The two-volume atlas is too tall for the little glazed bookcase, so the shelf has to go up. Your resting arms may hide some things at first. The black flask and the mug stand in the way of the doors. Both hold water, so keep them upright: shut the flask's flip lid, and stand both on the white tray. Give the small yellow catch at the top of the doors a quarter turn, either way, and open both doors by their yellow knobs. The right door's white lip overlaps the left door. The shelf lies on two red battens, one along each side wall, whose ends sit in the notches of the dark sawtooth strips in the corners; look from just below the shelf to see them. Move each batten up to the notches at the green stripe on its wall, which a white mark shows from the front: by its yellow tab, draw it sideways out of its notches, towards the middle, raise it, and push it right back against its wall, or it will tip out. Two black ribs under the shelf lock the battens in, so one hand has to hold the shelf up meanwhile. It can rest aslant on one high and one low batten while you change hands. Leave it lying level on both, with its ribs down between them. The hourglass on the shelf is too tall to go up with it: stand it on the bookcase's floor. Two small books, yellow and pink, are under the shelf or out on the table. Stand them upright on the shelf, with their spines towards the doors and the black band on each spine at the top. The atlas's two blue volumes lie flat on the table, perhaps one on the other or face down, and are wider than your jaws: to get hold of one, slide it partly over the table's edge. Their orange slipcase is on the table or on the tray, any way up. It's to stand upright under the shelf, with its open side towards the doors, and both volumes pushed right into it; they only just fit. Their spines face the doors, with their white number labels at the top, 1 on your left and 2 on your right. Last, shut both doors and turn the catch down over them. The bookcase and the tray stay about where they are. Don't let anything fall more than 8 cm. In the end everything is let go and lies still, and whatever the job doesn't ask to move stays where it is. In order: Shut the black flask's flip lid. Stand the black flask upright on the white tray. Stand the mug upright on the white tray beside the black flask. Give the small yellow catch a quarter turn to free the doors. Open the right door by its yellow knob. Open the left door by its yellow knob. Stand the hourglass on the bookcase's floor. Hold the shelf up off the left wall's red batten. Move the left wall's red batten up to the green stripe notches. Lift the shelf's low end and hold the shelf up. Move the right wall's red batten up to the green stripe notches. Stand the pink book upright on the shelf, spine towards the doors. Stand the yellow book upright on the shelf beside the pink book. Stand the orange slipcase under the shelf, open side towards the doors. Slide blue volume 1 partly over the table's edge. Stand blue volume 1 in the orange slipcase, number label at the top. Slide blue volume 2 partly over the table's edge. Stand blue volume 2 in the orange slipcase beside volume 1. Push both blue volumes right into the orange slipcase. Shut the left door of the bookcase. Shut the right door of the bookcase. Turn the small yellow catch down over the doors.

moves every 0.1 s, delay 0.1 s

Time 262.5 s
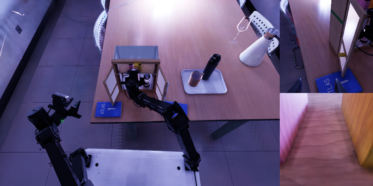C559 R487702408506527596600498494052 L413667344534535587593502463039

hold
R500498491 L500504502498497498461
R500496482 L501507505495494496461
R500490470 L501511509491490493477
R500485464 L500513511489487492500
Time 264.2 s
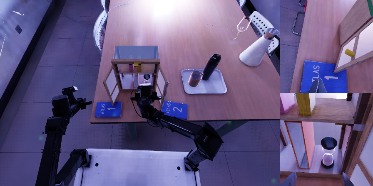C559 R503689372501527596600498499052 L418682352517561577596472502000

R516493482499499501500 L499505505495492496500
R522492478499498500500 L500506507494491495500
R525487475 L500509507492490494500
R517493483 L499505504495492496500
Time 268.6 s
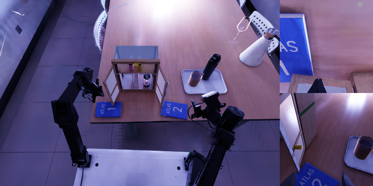C559 R565667341472536589595497531052 L434721377535594501505497600000

L499498497
L499498497
L499498497
L499498497
L499498497
L499498497
L499498497
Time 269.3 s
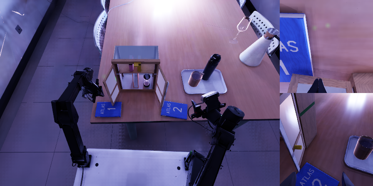C559 R565667341472536589595497531052 L434721377535594501504497600000

L499498498
hold
hold
hold
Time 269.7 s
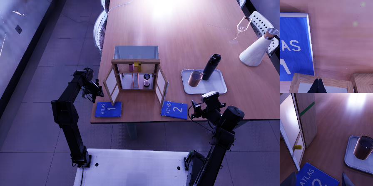C559 R565667341472536589595497531052 L434721377535594500503498600000

L499507500
L499515501
L500526502
L500533503
L500530503
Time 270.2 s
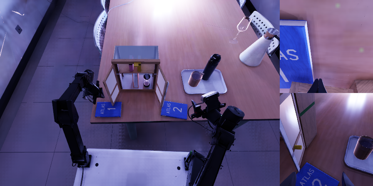C559 R565667341472536589595497531052 L434727377535594500503499600000

L499523503
L502514495
L504509486
L507502481
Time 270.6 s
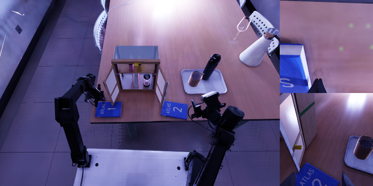C559 R565667341472536589595497531052 L434735375535594500503499600000

L507499481
L508501478
L508503476
L505503484
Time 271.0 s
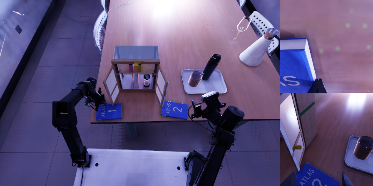C559 R565667341472536589595497531052 L437734368535594502503497600000

L504502486
L504502485
L505502483
L504503489
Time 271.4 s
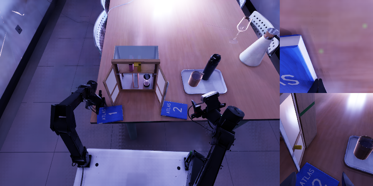C559 R565667341472536589595497531052 L438734363535594502503497600000

L503502491
L503502490
L503502488
L503503488
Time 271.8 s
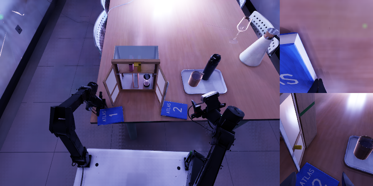C559 R565667341472536589595497531052 L439734361535594502503496600000

L503503488
L503503489
L502503492
L501502495
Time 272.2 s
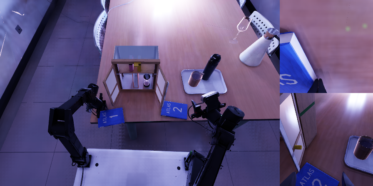C559 R565667341472536589595497531052 L440734358535594502503496600000

L500502496
L500503496
L500502496
L500502496
L500502496
L500502496
L500502496
L500502496
L500502496
L500502497
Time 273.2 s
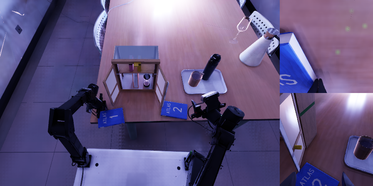C559 R565667341472536589595497531052 L440735358535594502503497600000

hold
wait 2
L500496501
L500491503
L500480503
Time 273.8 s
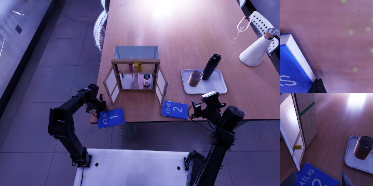C559 R565667341472536589595497531052 L440735357535594500503498600000

L500471503
L504472491506498500500
L508478478511496501500
L507486482510496502500
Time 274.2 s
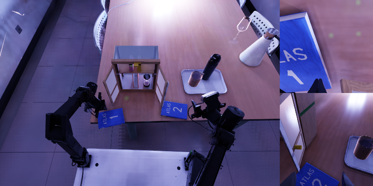C559 R565667341472536589595497531052 L440726353534594503503496600000

L508494485513494502500
L508500479516492503500
L507499485514493502500
L507498490516492502540
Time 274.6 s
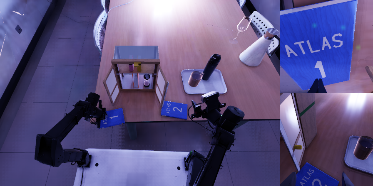C559 R565667341472536589595497531052 L444725341531594518498482598000

L509500486520492504540
L509499485522492505540
L506498491522491504524
L503496500516492502510
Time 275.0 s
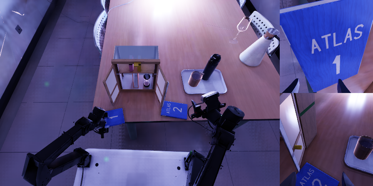C559 R565667341472536589595497531052 L446727333524590536495464593045

L502497501515493502500
L503498498517494503500
L502497498515494502500
L501496501515493501500
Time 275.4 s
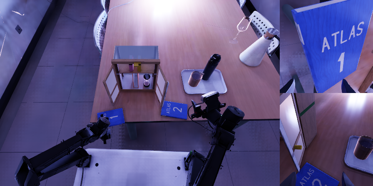C559 R565667341472536589595497531052 L447729329516582555494445583055

L502496502515493501500
L502497501515494502500
L502495503511495500500
L501495503512494501500
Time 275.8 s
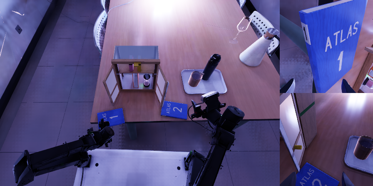C559 R565667341472536589595497531052 L447730327510573568493433574055

L503496501514494502500
L502497501515493502500
L501495503511494499500
L501494504507496497500
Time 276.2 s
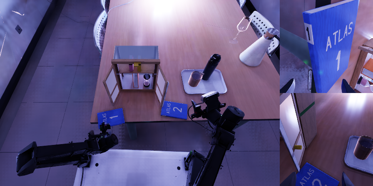C559 R565667341472536589595497531052 L447731326503564577494423564055

L502495504504498497500
L502495504503498498500
L502495504503498498500
L502495504502499498500
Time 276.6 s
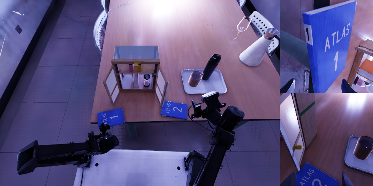C559 R565667341472536589595497531052 L447731326503562579492422562055

L503495504502499498500
L503495503
L503496503
L503495503
L503495503
L503496503
L503496503
L503496503
L503496503
L503495503
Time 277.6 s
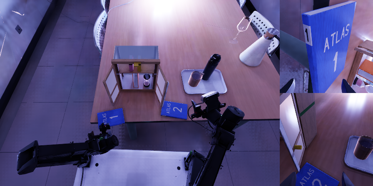C559 R565667341472536589595497531052 L447731326502562579492422562055

L502496503
L501497502
L501497502
L501497502
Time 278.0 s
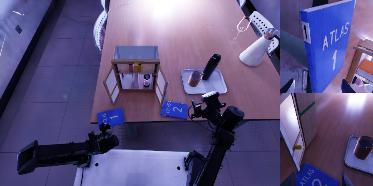C559 R565667341472536589595497531052 L448730327503561579490421561055

L501498502
L500498502
L500498502
L500498502
L500498502
L501502507
L501506512
L502511515
L504512515
L505510514501501499500
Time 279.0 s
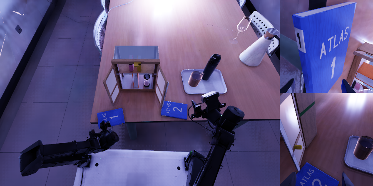C559 R565667341472536589595497531052 L447733331501560580490421560055

L505505509
L504504507
L503505507
L503506507
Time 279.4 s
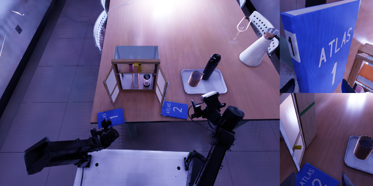C559 R565667341472536589595497531052 L448736335501560580490420559055

L503505507
L502504507
L502504506
L503504505
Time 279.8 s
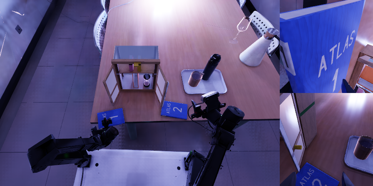C559 R565667341472536589595497531052 L448738338501560580490420559055

L503503503
L503501501
hold
hold
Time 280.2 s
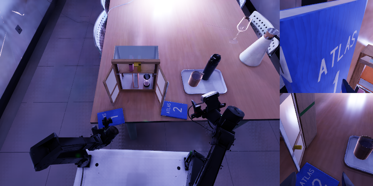C559 R565667341472536589595497531052 L448739339501560580490420559055

hold
hold
L501496501
L500492502
L499486504
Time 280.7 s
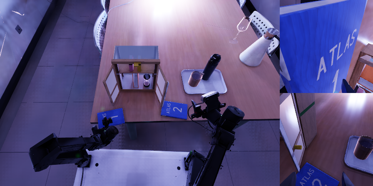C559 R565667341472536589595497531052 L449738339502560580489420559055

L498482505
L498479505
L498478505
L498478505
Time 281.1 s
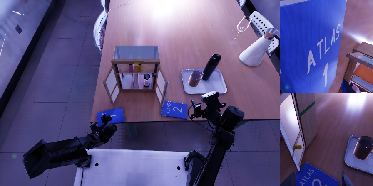C559 R565667341472536589595497531052 L448732340503560580489421560055

L497479505
L498487504500500500460
L499495502500500500460
L500497501500500500460
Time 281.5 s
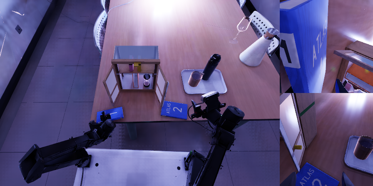C559 R565667341472536589595497531052 L448725342503560580490421560031

L500497501500500500479
L500498501500500500486
L500499500500500500486
L500499500500500500486
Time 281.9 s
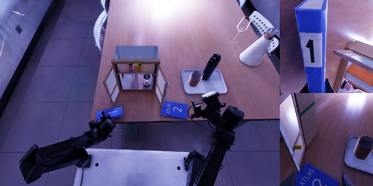C559 R565667341472536589595497531052 L448725342503560580489421560015

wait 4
L500491498
L500482495
L508477492503501505490
L517473492506502510490
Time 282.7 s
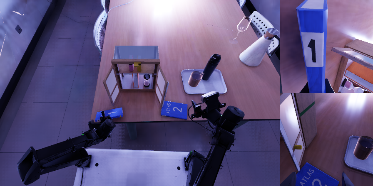C559 R565667341472536589595497531052 L449722340503561579492421561014

L521479496509502515490
L522486499511502517490
L523489501512503518490
L523488502512503517490
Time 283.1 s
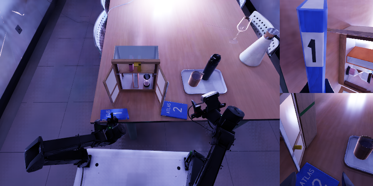C559 R565667341472536589595497531052 L458717337499555583513418555014

L522487504512503518490
L521487505512504519490
L519487508511505520490
L519487509511505520490
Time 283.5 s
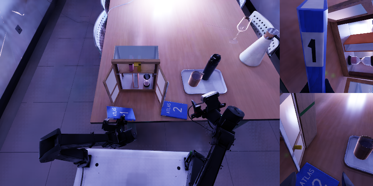C559 R565667341472536589595497531052 L468716337495546589536418545014

L519486511511505520490
L518486513510506519490
L516486515510506519490
L515486517510506519490
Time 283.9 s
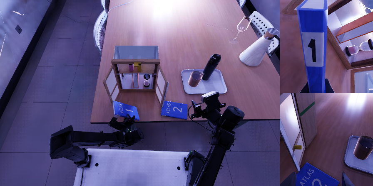C559 R565667341472536589595497531052 L475715341496538592560427533014

L513486519509506520490
L512487520509506520490
L510488521509506520490
L509489521508506520490
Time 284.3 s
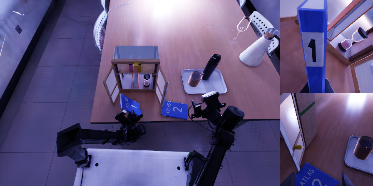C559 R565667341472536589595497531052 L481713347498529596579442519014

L508490522508507519490
L508493523507507519490
L507493525507507518490
L506492525507507518490
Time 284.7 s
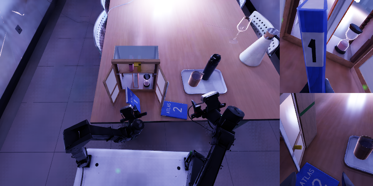C559 R565667341472536589595497531052 L484712356501521598593464507014

L504492525508505516490
L502493522507504514490
L501492519506503511490
L501492515506503508490
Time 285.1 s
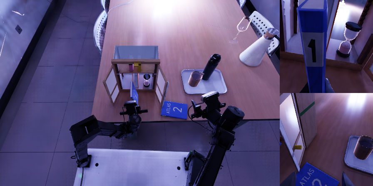C559 R565667341472536589595497531052 L484712365503516599599487499014

L501493512505502505490
L501493510505502503490
L501492509504502502490
L501492509504501502490
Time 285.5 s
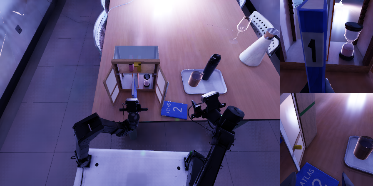C559 R565667341472536589595497531052 L484712369504513599600498496014

L501492509504501502490
L500493508504501502490
L501492505504501499490
L501492502504501497490
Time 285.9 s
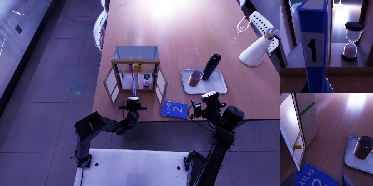C559 R565667341472536589595497531052 L483712372505511599600505495014

L502492501503501496490
L501492501502501496490
L501493501502500497490
L501493501502500497490
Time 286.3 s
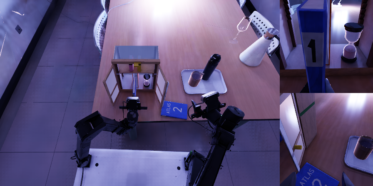C559 R565667341472536589595497531052 L483712373505510599600505494014

L501492501502500496490
L500493501502500496490
L500493501502500497490
L501492500503500497490
L501492500503500496490
L501492501502500496490
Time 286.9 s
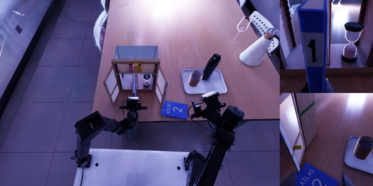C559 R565667341472536589595497531052 L483712373505511599600505494014

L501493500502500496490
L501493500502500497490
L501492500502500496490
L501492500502500496490
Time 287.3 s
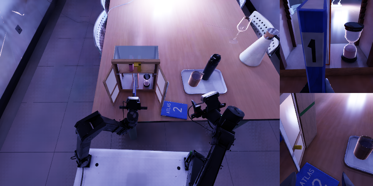C559 R565667341472536589595497531052 L483712373505511599600505494014

L501493500502500496490
L501492500503500496490
L501492500503500496490
L501492500503500496490
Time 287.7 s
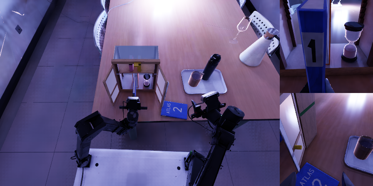C559 R565667341472536589595497531052 L483712373505510599600505494014

L500493500502500496490
L500493500502500496490
L501493500502500496490
L501493500502500497490
L501493500502500497490
L501492503502500496490
L501490506503499495490
L501491508503500495490
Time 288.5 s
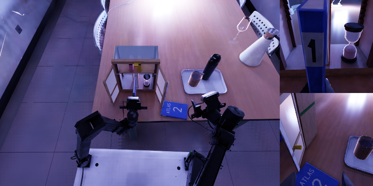C559 R565667341472536589595497531052 L484712373505510599600505494014

L501492508503500495490
L502492507502500495490
L502491508502500495490
L502492508502501496490
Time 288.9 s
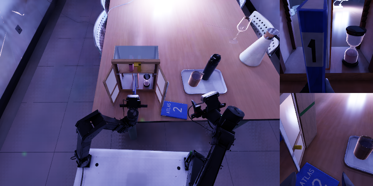C559 R565667341472536589595497531052 L484711376504510599600504495014

L501494508502501497490
L500494507502501497490
L498494506502500497490
L498493505502500496490
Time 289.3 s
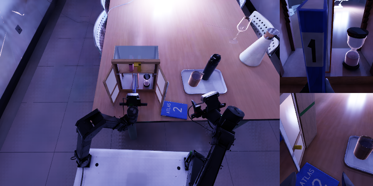C559 R565667341472536589595497531052 L483711378505510599600503495014

L498496503503501496490
L498498502503501497490
L499497501503500497490
L499499502501500497490
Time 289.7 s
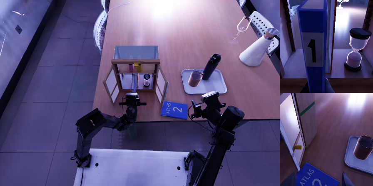C559 R565667341472536589595497531052 L482712379505509599600502495014

L500502502
L500502502
L500499504499500499490
L500498506497501499490
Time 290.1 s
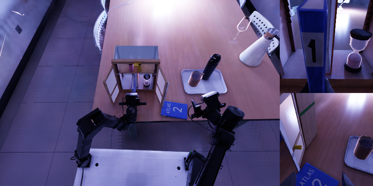C559 R565667341472536589595497531052 L482712380504508600600501495014

L499497507495501499490
L499498506496501499490
L500498506496500499490
L500497506496500499490
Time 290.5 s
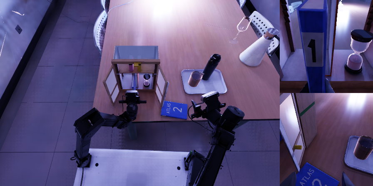C559 R565667341472536589595497531052 L483711382505513599600501495014

L499497507496501499490
L499498505497501499490
L499498506
L500498507498500499490
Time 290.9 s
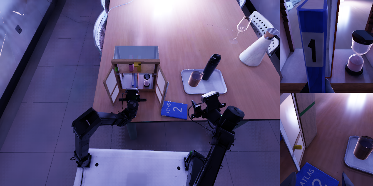C559 R565667341472536589595497531052 L483710384505517598600502495014

L500498508
L500499506
L500498507
L500498508
